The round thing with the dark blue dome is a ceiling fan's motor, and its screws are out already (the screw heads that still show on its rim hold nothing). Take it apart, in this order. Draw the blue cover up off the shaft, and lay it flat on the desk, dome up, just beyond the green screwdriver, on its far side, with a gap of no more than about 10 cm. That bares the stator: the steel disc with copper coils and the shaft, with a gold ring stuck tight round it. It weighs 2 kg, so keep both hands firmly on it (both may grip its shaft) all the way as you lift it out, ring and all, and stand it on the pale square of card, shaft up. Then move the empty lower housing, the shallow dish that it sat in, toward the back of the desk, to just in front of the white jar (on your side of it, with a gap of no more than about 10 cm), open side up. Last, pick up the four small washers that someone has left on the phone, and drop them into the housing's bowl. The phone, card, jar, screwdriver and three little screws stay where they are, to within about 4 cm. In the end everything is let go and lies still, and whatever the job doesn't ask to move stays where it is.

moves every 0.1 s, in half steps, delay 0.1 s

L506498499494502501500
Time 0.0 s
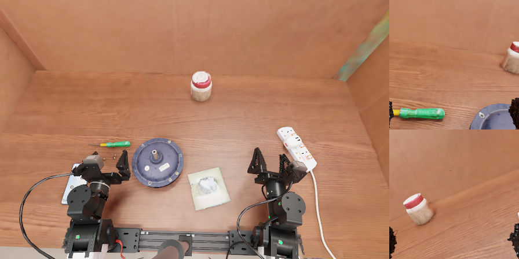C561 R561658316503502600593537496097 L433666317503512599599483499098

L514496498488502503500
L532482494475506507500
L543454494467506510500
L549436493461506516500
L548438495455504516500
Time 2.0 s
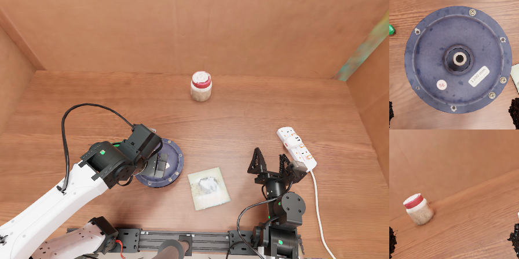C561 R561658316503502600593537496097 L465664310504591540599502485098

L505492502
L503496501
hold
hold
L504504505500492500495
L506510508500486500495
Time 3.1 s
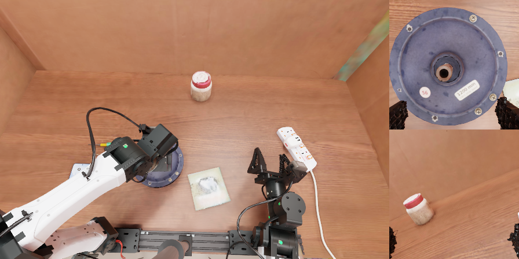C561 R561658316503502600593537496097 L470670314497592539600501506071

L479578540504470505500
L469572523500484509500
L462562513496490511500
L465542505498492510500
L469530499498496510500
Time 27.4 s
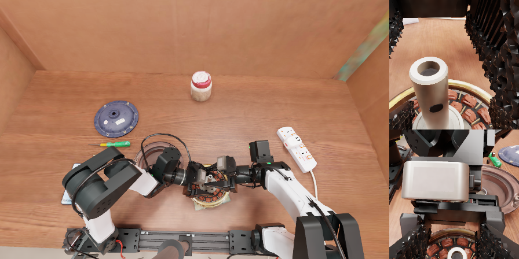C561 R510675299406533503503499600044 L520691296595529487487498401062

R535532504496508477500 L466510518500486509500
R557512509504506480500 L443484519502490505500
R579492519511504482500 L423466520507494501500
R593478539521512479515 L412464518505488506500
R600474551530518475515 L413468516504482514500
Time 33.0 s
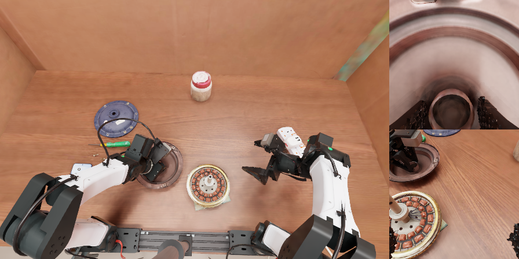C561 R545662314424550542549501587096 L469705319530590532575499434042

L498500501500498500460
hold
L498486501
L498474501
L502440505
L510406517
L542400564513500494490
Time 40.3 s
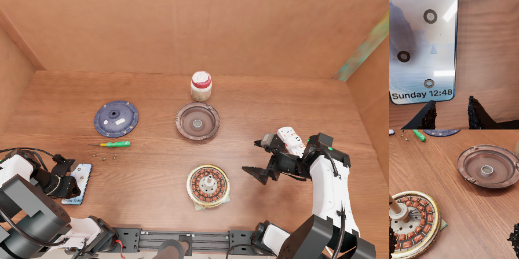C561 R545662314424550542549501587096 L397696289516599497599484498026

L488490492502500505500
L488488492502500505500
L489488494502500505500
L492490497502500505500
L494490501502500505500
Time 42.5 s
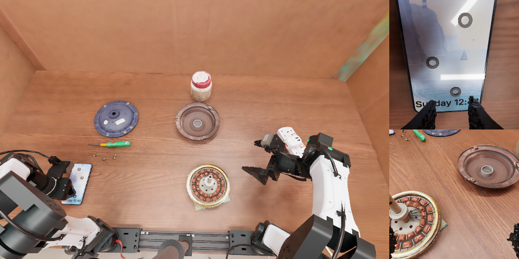C561 R545662314424550542549501587096 L391700289511599499599489498026

L506510495
L504504498
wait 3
L501504502
L499506503
L499514503
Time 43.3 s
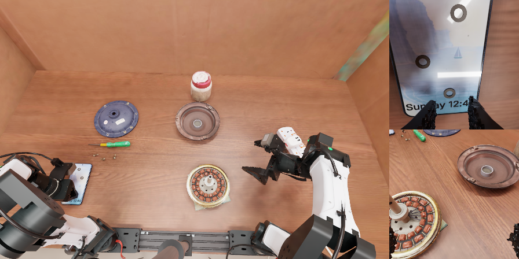C561 R545662314424550542549501587096 L392702288513599498599487498026

L501520502
L502522499
L504518498
L503510501
L503508501
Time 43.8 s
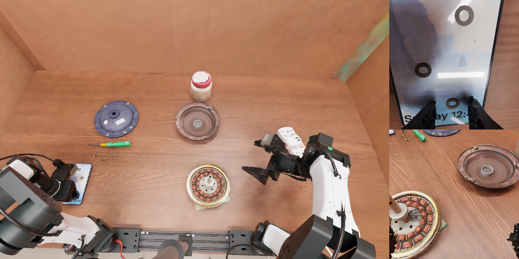C561 R545662314424550542549501587096 L392705289513599498599487498026

L502508499
L502508499
L503508501
L503508501
L502508499499500498482
L502508499499500498482
L510508498500500496493
L508506499
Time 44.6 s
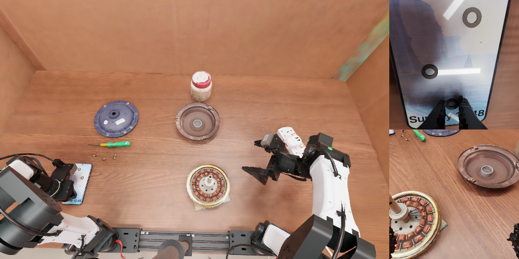C561 R545662314424550542549501587096 L391705289512599498599488498010

L511494499
L513482500
L522448510
L526416519
L539404561511502506500
L555410596521502512500
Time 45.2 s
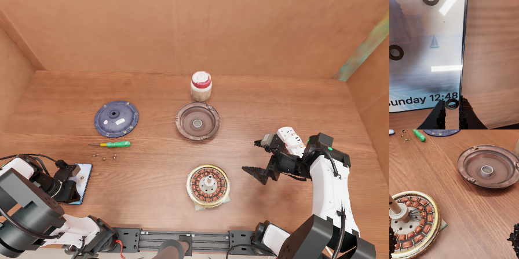C561 R545662314424550542549501587096 L397700287517598493598483497010

L590438611520502506500
L609456613521498502500
L618466615522496499500
L620466619523494498500
L622466623523492496500
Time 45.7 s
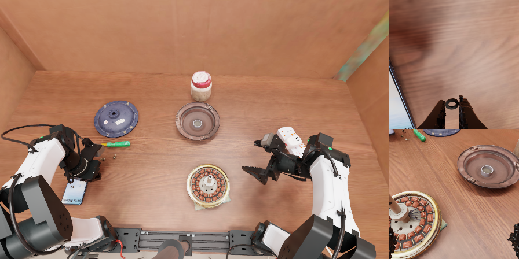C561 R545662314424550542549501587096 L417694305513599498598487484010

L624466622522492495500
L628472617517492494500
L629472615516494493500
L629472615516496493500
L627472614517496494500
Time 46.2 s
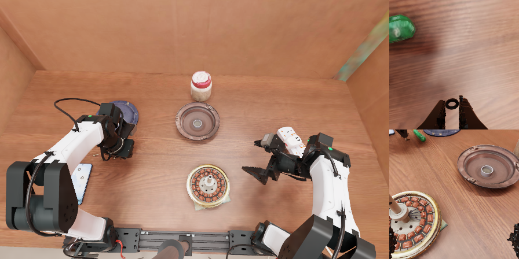C561 R545662314424550542549501587096 L443693327513599507597489478010

L629472615519498494500
L627470616520498495500
L627470616518500496500
L627470616518502496500
L628474613519502498500
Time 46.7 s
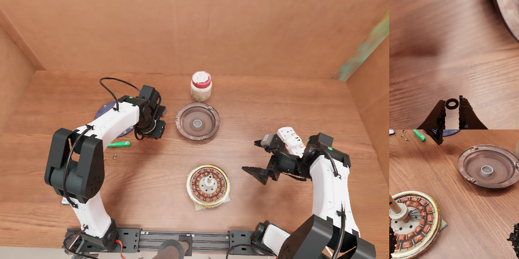C561 R545662314424550542549501587096 L469693349517597514595487472010

L625478606519504498500
L610498586513500499500
L593514570508498499500
L563516546506496499500
L544508533506496499500
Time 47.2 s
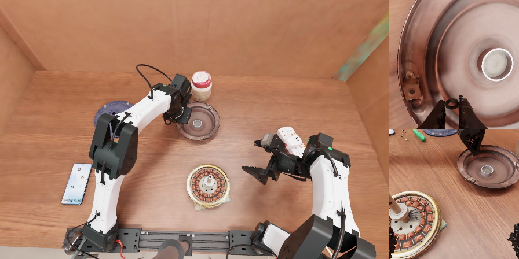C561 R545662314424550542549501587096 L492698366519596519594488467010

L526486523506496499500
L522472523508496499500
L516470517508498499500
L514474511508498499500
L513476509506498499500
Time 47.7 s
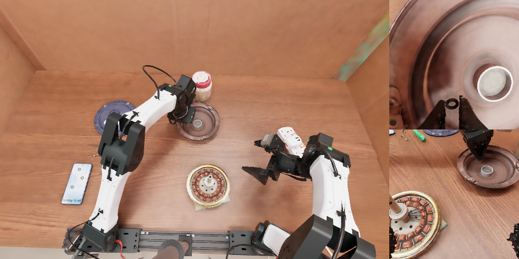C561 R545662314424550542549501587096 L494700369518596520594489468010

L515478509506498499500
L513478509506500499500
L507484506
L502490504
L498494501
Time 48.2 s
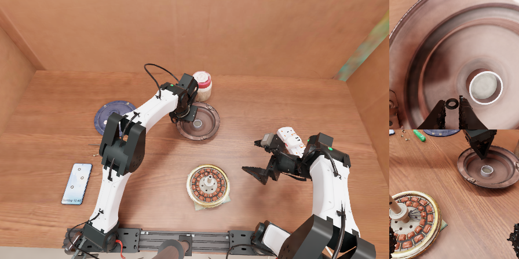C561 R545662314424550542549501587096 L496698370518596522594489468010

L501494502
hold
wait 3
L500498500500500500514
L500498500500500500513
L500498500500500500508
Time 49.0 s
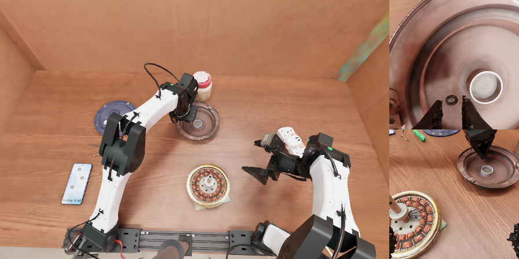C561 R545662314424550542549501587096 L496698370518596522594490468019

hold
L491492495
L482484489
L453466469
L427448450
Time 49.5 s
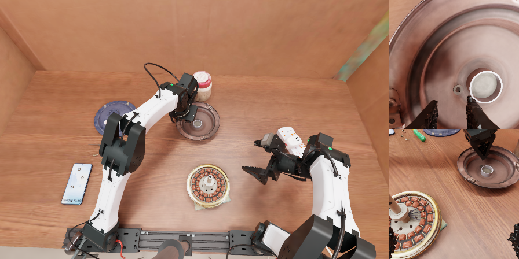C561 R545662314424550542549501587096 L495698369518596521594490468023

L392446433499496498500
L366458427497492497500
L351484414491490500500
L354502406488492499500
L360508401488496497500
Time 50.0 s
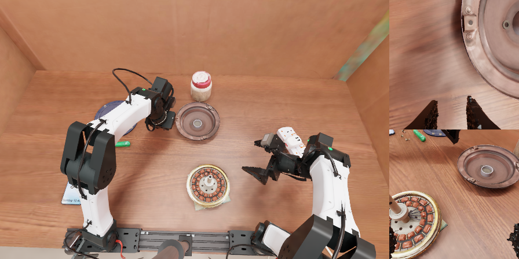C561 R545662314424550542549501587096 L472691354514597519597491476023

L362506400489496496500
L363506402489498496500
L364506399489498496500
L366510394488500497500
L369512391488500497500
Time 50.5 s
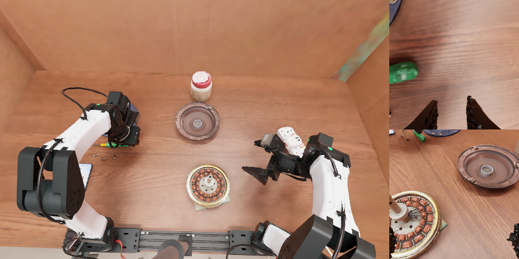C561 R545662314424550542549501587096 L441691335512599512599490486023

L370512392489502496500
L372514393489502496500
L374514393489504496500
L377514394489506496500
L377514394490506498500
